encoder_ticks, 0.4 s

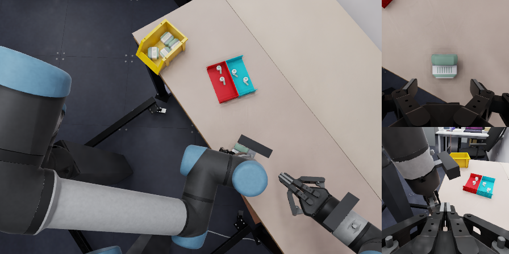R joints -203 -57 79 -64 -45 -148, 608 -170 211, -22 86 -47, 97 24 -1, 1. L joints -227 -62 102 -133 -77 -77, 555 -64 76, 19 12 -97, 51 -86 0, 83. Camera 398 -17 914, 9 15 -98, 85 -53 0
-257,1398,2951,1323,1536,368,1,-531,1346,3214,529,1171,1170,83

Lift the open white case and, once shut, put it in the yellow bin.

-257,1398,2951,1323,1536,368,0,-518,1412,3219,458,1171,1172,70
